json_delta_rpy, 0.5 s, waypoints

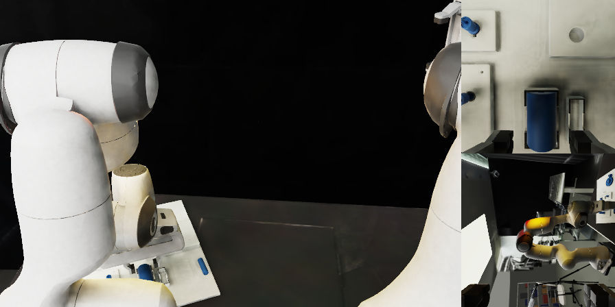R 401 -310 615, -40 91 -11, 4 -10 -99, 78. L 362 268 67, -1 0 -100, 37 -93 0, 46. Camera -387 31 880, 84 3 -54, 4 -100 0

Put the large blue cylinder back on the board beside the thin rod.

{"right": {"position": {"x": 0.1, "y": 0.0, "z": 0.1}}, "left": {"position": {"x": 4.4, "y": 0.1, "z": -30.8}, "rotation": {"roll": -0.1, "pitch": -0.7, "yaw": -0.5}}}
